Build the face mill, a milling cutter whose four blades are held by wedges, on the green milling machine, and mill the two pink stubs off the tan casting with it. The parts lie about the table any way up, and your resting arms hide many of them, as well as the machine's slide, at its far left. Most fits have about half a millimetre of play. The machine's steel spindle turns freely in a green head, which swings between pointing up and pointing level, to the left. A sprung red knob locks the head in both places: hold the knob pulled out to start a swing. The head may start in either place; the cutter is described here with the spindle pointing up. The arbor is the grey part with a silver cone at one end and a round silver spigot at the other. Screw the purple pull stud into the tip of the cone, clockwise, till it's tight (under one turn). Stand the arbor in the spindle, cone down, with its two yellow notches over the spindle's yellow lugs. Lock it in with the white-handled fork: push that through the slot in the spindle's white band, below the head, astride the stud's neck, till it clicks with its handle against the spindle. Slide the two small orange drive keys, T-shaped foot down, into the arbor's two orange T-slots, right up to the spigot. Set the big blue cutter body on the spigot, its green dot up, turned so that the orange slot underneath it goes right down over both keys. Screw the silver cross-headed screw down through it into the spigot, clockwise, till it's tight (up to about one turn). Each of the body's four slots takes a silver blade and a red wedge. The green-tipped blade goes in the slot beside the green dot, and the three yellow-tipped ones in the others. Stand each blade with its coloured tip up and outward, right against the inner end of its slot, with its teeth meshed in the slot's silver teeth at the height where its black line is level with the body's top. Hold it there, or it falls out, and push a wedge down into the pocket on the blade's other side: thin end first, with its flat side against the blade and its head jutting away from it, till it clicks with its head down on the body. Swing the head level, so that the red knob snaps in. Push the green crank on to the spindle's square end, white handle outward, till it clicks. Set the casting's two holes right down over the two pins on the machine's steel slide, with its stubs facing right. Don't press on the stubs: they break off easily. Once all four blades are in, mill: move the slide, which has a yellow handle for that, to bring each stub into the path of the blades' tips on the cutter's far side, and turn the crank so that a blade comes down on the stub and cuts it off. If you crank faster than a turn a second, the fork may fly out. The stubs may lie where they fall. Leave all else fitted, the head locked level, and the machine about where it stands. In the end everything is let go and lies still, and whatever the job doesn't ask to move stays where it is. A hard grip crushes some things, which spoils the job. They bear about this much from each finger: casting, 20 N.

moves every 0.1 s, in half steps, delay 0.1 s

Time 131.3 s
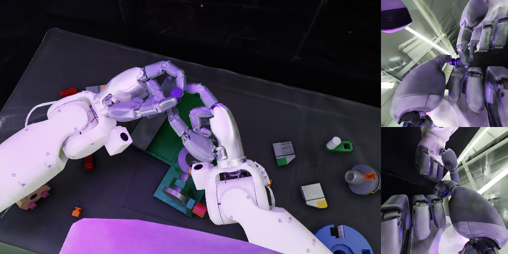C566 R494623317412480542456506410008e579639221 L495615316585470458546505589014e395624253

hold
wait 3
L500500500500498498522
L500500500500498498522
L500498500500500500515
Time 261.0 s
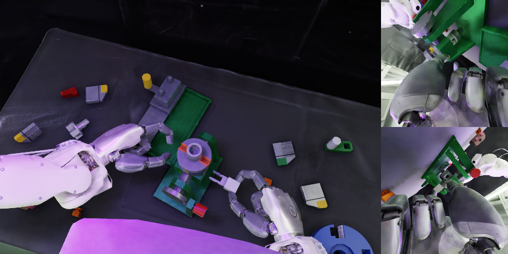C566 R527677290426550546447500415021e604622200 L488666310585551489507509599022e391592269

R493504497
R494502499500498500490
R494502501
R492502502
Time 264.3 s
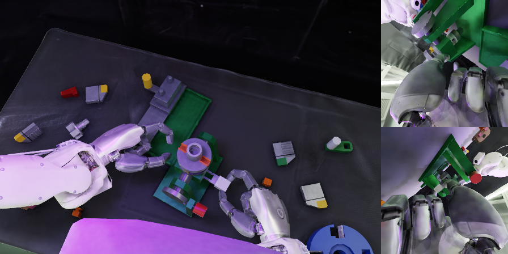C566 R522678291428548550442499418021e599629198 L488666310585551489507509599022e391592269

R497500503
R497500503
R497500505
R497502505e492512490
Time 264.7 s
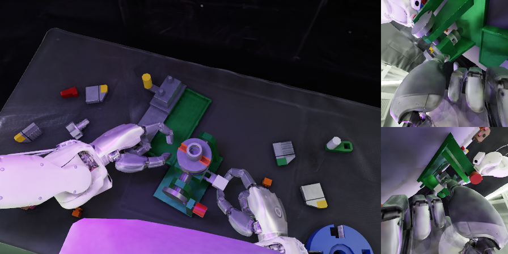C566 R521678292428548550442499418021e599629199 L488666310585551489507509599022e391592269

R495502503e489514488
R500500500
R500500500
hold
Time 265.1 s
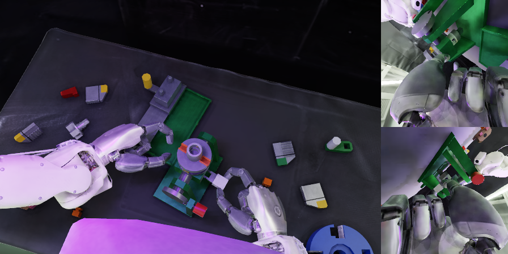C566 R520678292429549550442499418021e598631198 L488666310585551489507509599022e391592269

hold
hold
R500500498
R502498498
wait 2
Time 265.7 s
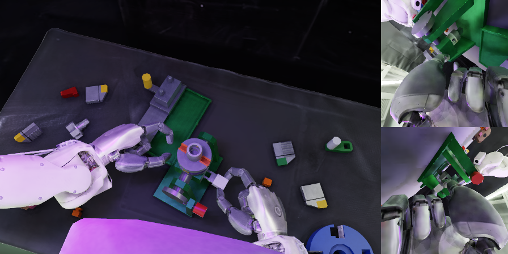C566 R521678292428548550442500418021e598631197 L488666310585551489507509599022e391592269

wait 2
R498500500
R497500503
R495500503
R493500504
R500500500
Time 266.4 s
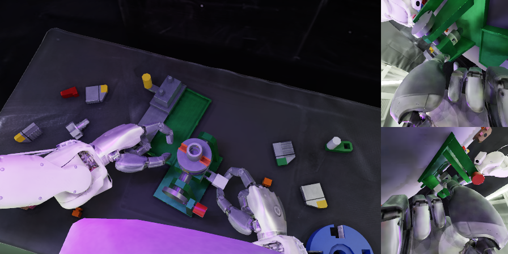C566 R520679292429549550442499419021e597631198 L488666310585551489507509599022e391592269

R500500500
hold
hold
hold
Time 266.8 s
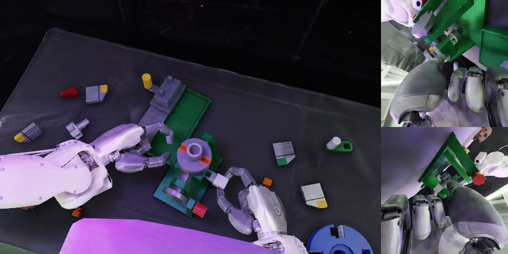C566 R521679293429549550442499418020e597631198 L488666310585551489507509599022e391592269

hold
R500500498
R503500497498500500490
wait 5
R498498498501500504490
R495494497499496506490
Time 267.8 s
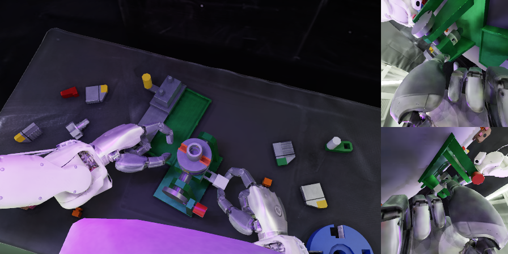C566 R521679292428548550442498418020e598631197 L488666310585551489507509599022e391592269

R498494498
R498496498
R496498499
hold
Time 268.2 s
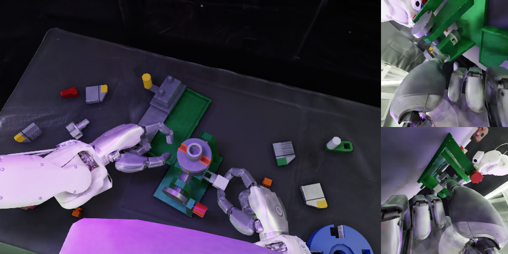C566 R521678292426547549443496418020e598630197 L488666310585551489507509599022e391592269

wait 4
R498496498
R498496498
R496496499
R496496501
R498498500
hold
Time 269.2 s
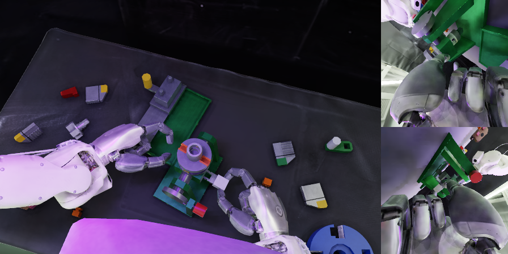C566 R521678292426547549443497418020e598630197 L488666310585551489507509599022e391592269

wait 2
R498498498
hold
R494498501
R493498504
R492498502
R500500500500500500490
hold
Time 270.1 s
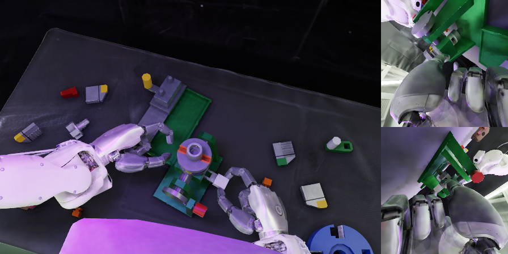C566 R521678292427547549443497418020e598630197 L488666310585551489507509599022e391592269

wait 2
R500500500
R504502501502496502490
R502500500
R502500500
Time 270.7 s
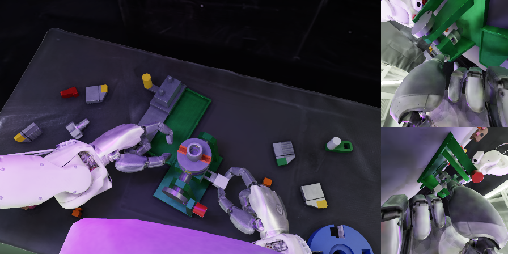C566 R521678292426546548444497417020e598630197 L488666310585551489507509599022e391592269

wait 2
R502500502
R503502503
R503502503
hold
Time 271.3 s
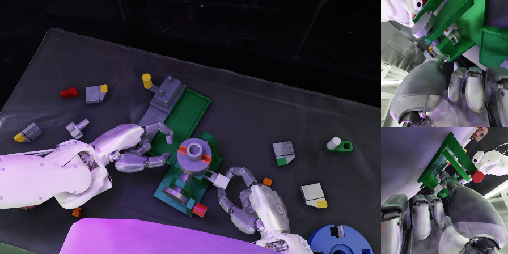C566 R521679293426546548444497417020e598630197 L488666310585551489507509599022e391592269

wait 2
R498500502
R495500503
R495500503
R495500503
R492500502
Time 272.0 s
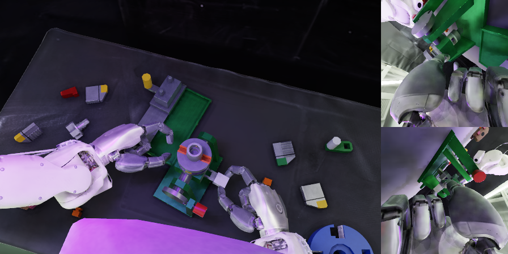C566 R521679293426547549444497417020e597631198 L488666310585551489507509599022e391592269

R500500500
R500500500
hold
hold
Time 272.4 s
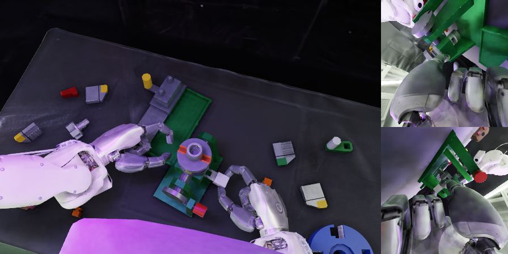C566 R521679294426546548444497417019e597631198 L488666310585551489507509599022e391592269

hold
R497498497
R497498495500502500490
R496498493
R496496493
R496496493
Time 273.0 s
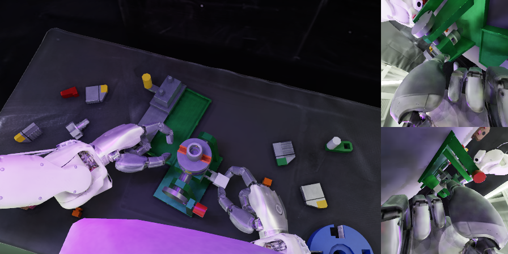C566 R521679293427547549443497418019e597631197 L488666310585551489507509599022e391592269

R497496495
R498498498
hold
hold
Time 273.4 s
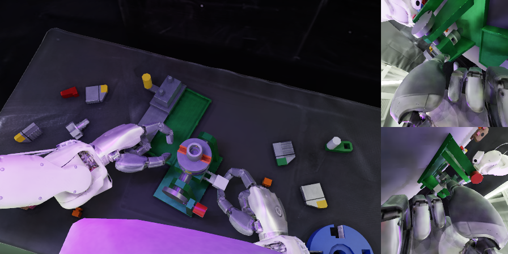C566 R521679292426547549443497418019e598631197 L488666310585551489507509599022e391592269

hold
hold
hold
hold
hold
R498496500
R498496500
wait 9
R498496498
R498496498
hold
hold
hold
R496498501
R493498504
R493498504
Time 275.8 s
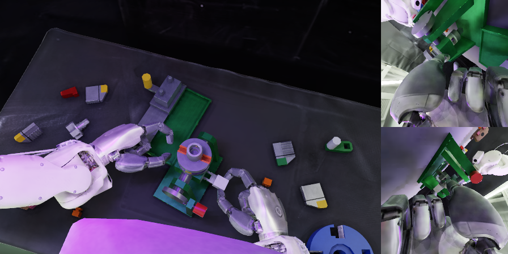C566 R521678292427547549443497418019e598631197 L488666310585551489507509599022e391592269

R500500500
R500500500500500500490
hold
hold
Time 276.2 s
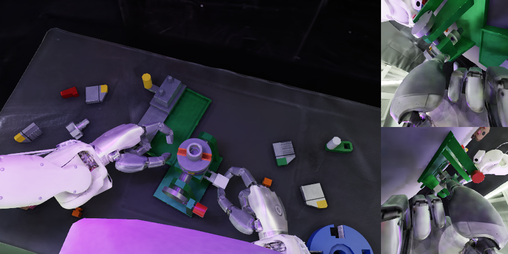C566 R521678293427547550442497418019e598631197 L488666310585551489507509599022e391592269

hold
R502500498
R503500497500496500490
hold
hold
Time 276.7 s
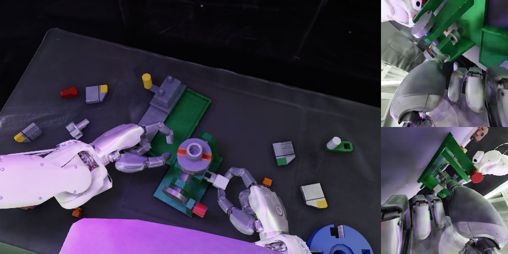C566 R521678292426547548444497417019e598630197 L488666310585551489507509599022e391592269

hold
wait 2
R503500505502492502490
R504500509502486502490
R505498511500486502490
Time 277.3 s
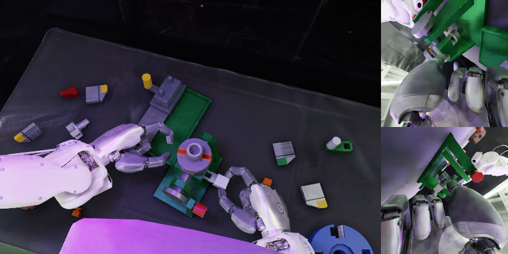C566 R521679293424546546447497415019e598630198 L488666310585551489507509599022e391592269

R504498509500488502490
R502498508502488500490
R502496508502488500490
R501496506500488502490
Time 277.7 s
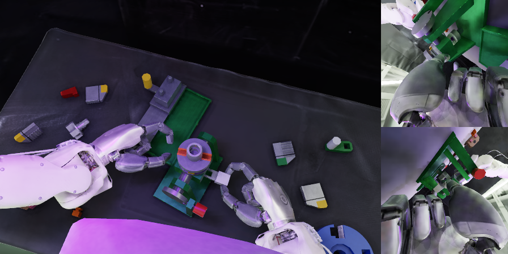C566 R522679294420546539455497411019e599629199 L488666310585551489507509599022e391592269

R501498506500490502490
R501498506502490502490
R501496506502492502490
R499496506500492502490
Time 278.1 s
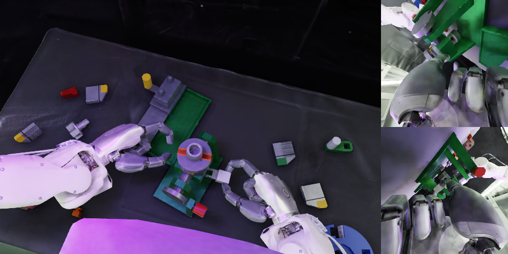C566 R523679296417545532463497407019e599628201 L488666310585551489507509599022e391592269

R500496508500490502490
R502496508502488502490
R502496508502488502490
R500496508500490502490
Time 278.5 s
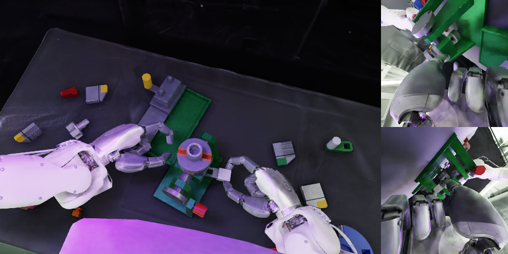C566 R523678297414544526470498405019e599628202 L488666310585551489507509599022e391592269

R499496506500492502490
R498496502
hold
hold
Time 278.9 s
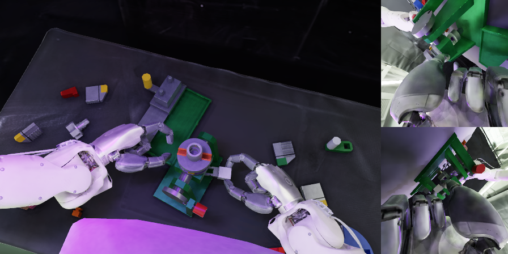C566 R524678298413544522474497403019e599628204 L488666310585551489507509599022e391592269

hold
hold
hold
hold
R498496502
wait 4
R496498501
R492498502
R492498502
R490498500
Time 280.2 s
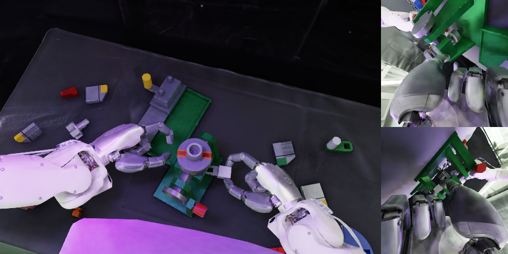C566 R524678299413544523474497404019e598628204 L488666310585551489507509599022e391592269

R500500500
R500500500500500500490
hold
hold
